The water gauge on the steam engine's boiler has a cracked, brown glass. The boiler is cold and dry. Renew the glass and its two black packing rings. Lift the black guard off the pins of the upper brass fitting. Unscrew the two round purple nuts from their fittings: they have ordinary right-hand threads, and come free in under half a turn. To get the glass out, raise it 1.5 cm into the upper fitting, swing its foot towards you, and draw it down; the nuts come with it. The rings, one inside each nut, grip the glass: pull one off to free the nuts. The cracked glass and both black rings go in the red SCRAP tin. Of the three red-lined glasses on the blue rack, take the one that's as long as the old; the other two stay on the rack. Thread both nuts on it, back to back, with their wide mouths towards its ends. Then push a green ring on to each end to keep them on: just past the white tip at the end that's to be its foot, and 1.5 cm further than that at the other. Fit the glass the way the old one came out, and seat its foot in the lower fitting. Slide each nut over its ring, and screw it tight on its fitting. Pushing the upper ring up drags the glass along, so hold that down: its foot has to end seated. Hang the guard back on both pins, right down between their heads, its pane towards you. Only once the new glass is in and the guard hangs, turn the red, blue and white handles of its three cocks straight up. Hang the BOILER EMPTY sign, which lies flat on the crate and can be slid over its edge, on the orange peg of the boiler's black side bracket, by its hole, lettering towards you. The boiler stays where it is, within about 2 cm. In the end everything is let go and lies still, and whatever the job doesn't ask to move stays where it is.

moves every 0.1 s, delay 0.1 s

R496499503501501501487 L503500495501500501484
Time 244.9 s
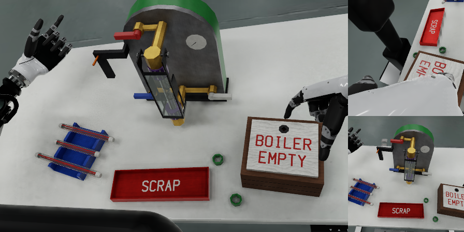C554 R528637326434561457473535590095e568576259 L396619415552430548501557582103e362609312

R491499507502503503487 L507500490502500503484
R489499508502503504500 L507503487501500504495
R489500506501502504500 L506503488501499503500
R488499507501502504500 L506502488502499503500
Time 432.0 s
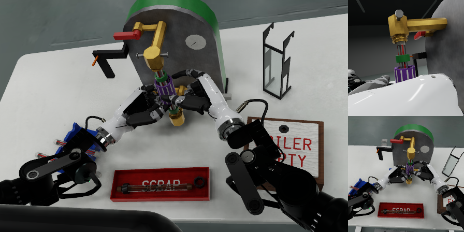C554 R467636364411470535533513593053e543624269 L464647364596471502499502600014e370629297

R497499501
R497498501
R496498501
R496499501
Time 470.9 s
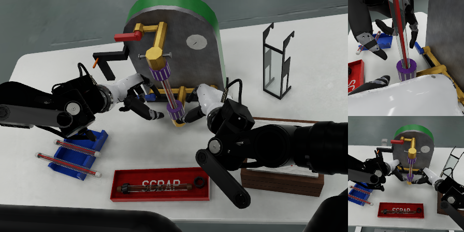C554 R472656361416543531539510591052e546594294 L458649363569572505488505599052e383573326

R510492499501495496505 L499502499
R513490500502494494500 Le511484499
R514489500502494494500 Le512482499
R512490499502495495500 L501497502
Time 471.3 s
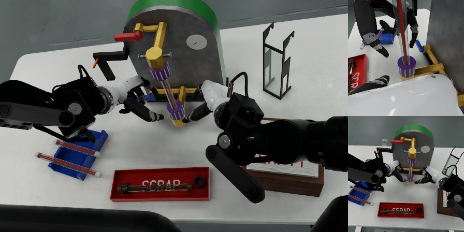C554 R476653360416549525532507594054e549590292 L458650363569572505488506599052e384571325

R512490501502496495505 L501502501
R511490501502495495505 L502504500
R512488501503494495500 L503505500e513492500
R513488501503494494500 L503505500e514491499
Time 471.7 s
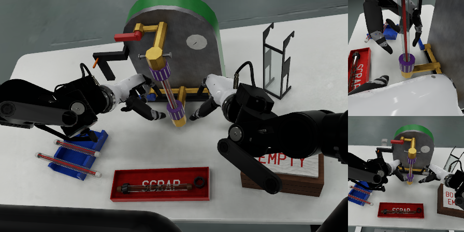C554 R480649360418554520525503597056e552584290 L459651363569572504487506599052e386570325

R512490501502495495500e504480498 L503502502
R511489502502495495506e503479498 L503502502
R510485504503494495506 L502504502
R511486503503494495500 L502505501
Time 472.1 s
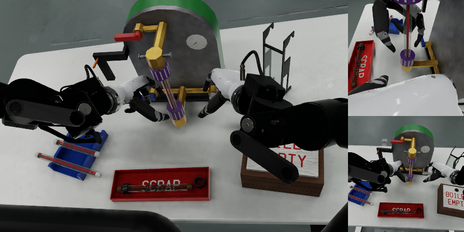C554 R484646359421560514517499599059e554578288 L460652363569572504488506599052e389570325

R513488502502495494500 L502505501
R511489503502495495500 L502504501e512494499
R510489503502495495505 L502504501e512494499
R513490503502495495505 L503502503
